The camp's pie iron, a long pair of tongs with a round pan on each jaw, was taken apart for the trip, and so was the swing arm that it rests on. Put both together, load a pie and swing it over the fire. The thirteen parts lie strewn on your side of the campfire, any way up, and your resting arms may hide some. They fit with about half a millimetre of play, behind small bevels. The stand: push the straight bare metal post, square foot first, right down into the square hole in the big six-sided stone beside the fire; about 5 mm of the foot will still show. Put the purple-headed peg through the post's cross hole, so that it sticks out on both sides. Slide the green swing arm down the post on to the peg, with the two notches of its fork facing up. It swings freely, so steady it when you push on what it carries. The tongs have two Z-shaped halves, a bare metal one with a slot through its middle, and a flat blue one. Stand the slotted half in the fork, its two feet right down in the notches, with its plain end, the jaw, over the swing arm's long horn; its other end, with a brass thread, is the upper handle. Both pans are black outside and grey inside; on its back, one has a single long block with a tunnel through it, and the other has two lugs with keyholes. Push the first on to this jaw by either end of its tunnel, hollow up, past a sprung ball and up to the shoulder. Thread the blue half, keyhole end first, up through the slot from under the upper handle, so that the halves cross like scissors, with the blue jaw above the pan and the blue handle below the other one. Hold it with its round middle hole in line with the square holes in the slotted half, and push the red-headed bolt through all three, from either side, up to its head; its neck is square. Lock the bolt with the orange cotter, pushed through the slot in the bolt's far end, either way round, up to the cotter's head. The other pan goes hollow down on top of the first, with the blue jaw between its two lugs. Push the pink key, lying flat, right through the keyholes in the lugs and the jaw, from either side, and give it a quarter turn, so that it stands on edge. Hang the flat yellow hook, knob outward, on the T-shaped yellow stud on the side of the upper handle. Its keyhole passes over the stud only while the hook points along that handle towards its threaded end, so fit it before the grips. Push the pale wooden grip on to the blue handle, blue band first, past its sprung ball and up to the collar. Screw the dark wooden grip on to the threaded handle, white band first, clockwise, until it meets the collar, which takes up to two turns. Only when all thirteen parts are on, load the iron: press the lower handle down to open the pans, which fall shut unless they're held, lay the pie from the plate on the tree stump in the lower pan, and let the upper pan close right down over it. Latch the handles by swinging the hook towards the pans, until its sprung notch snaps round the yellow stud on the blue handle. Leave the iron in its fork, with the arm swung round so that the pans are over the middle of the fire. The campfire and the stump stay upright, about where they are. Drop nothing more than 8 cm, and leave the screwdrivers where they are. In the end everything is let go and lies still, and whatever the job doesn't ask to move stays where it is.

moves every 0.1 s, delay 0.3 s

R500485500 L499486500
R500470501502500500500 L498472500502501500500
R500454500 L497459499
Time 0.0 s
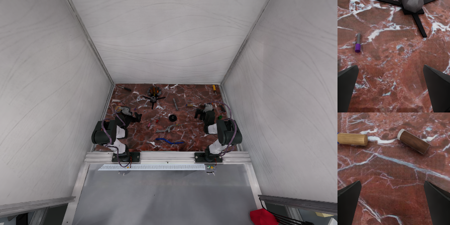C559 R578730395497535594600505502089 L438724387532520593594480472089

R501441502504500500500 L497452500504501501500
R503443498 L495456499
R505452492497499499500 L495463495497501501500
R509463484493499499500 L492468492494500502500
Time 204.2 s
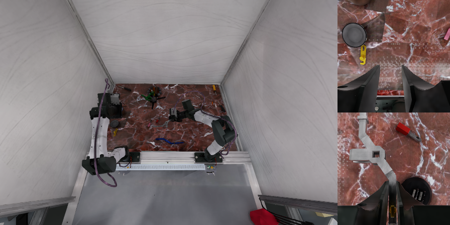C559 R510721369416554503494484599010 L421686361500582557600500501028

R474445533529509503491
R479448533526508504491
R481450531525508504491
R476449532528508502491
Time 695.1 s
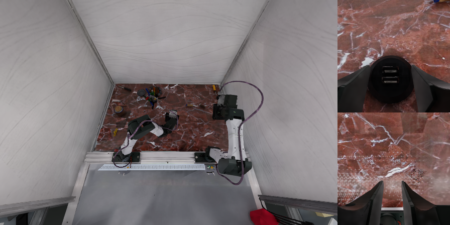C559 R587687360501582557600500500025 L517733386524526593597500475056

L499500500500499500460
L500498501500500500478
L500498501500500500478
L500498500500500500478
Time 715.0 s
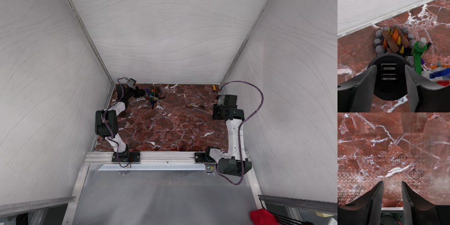C559 R587687360501582557600500500025 L446694425552520583585494448038

L502520463494499504500
L505524465493498504500
L507525465493497504500
L509530458491496505500
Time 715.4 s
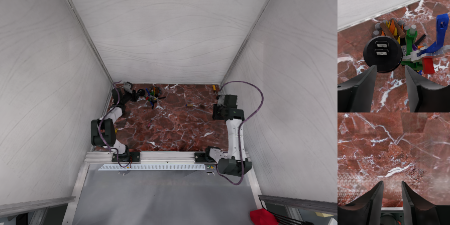C559 R587687360501582557600500500025 L445693411550522584586495450038

L510529454490496504500
L509527456490495504500
L508530456489494503500
L504529468490494502500
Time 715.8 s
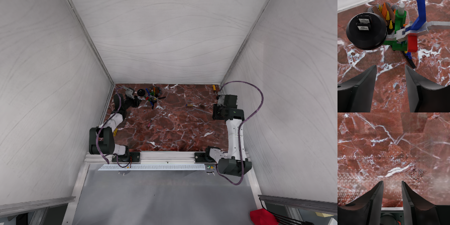C559 R587687360501582557600500500025 L448696402548527583587495451038

L503531468489494503500
L503532466489493503500
L506535458488493504500
L509535453488493504500
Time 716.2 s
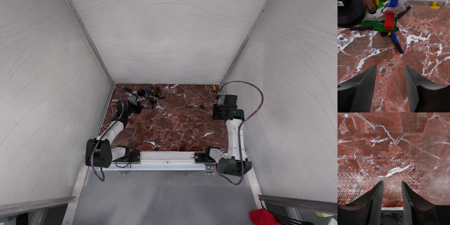C559 R587687360501582557600500500025 L452699391546531583588496453038

L507534454488492504500
L503537456487491504500
L501541456486490505500
L499542459486490505500
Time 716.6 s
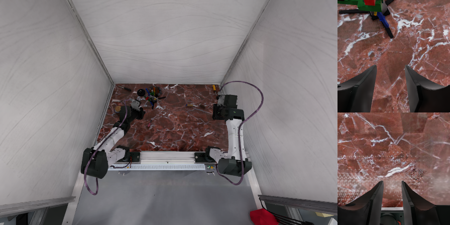C559 R587687360501582557600500500025 L457704379543537582589497455038

L498540463487490506500
L493534473489490505500
L493532480492490505500
L494531485494491504500
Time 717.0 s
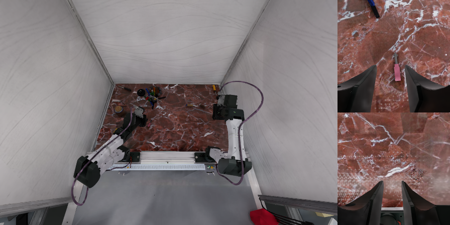C559 R587687360501582557600500500025 L462710366540544581590496457038

L496530487495492503500
L496523491496493502500
L494519498497493502500
L493518501498494502500
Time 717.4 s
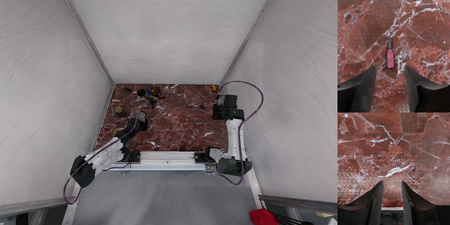C559 R587687360501582557600500500025 L463716360535549580592497461038

L494521502497496502500
L495522502497497502500
L496520502497497502500
L497519503498497502500
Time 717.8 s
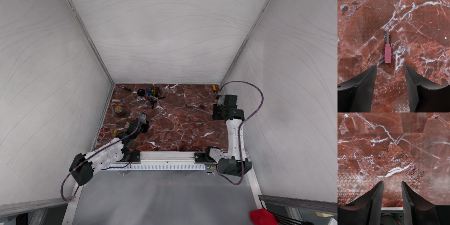C559 R587687360501582557600500500025 L463719359533550580593497464038

L496516502498497501500
L495514501498497501500
L495511501
L495510500
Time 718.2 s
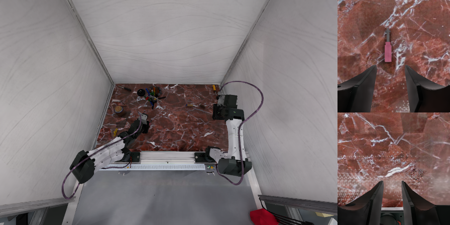C559 R587687360501582557600500500025 L464722359532552579593498464038

L494511500498498501500
L494511500498498501500
L494510500498498501500
L497507499
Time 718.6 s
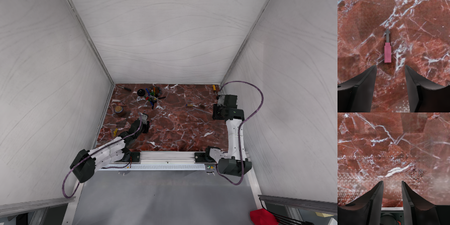C559 R587687360501582557600500500025 L464722359532551580593498464038

L500502500
hold
hold
hold
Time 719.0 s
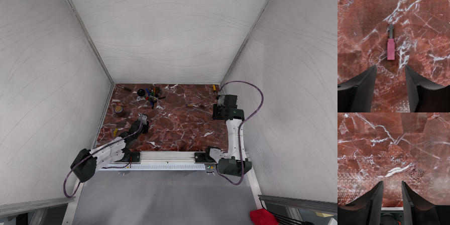C559 R587687360501582557600500500025 L462725359530553579594498466038

hold
L500507503502500502509
L499514506503501503509
L500520509504500502507
L502518510505500501500
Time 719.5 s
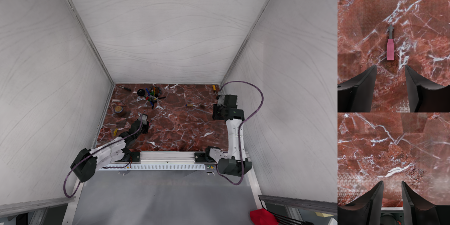C559 R587687360501582557600500500025 L463725360530553579594498466039

L504506512506500499500
L506499513507501498500
L506496513507501497500
L504497509505501498500
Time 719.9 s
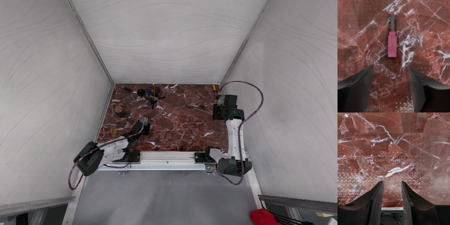C559 R587687360501582557600500500025 L462734360528556578594500466047

L503501507503502500500
L503501507503502500500
L503503506502502500500
L504505505
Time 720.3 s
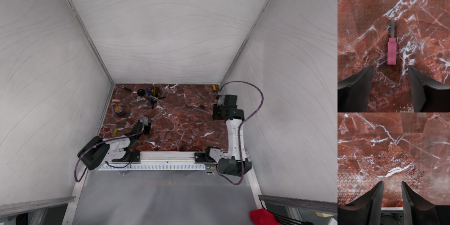C559 R587687360501582557600500500025 L463735362529552580595498467047

L505504505502502500500
L505503505503503500500
L504501503502503500500
L503499502502503501500
